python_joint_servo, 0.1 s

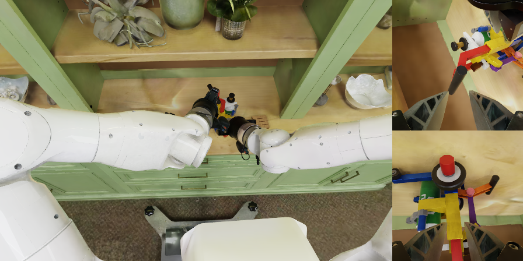R joints 30 -54 -61 -120 -51 20 29, 527 -78 121, 73 29 -62, -30 95 10, 26. L joints -37 -65 44 -121 -41 46 7, 532 -15 234, 80 -30 -52, -38 41 -83, 27. Camera 85 53 809, 50 -2 -87, -5 -100 0
right.servo_j([0.520, -0.941, -1.059, -2.090, -0.887, 0.347, 0.514])
right.gripper.move(0.026)
left.servo_j([-0.653, -1.136, 0.761, -2.114, -0.722, 0.800, 0.117])
left.gripper.move(0.027)

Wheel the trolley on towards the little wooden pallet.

right.servo_j([0.387, -0.994, -1.032, -2.096, -0.937, 0.519, 0.548])
left.servo_j([-0.704, -1.198, 0.799, -2.102, -0.670, 0.789, 0.066])
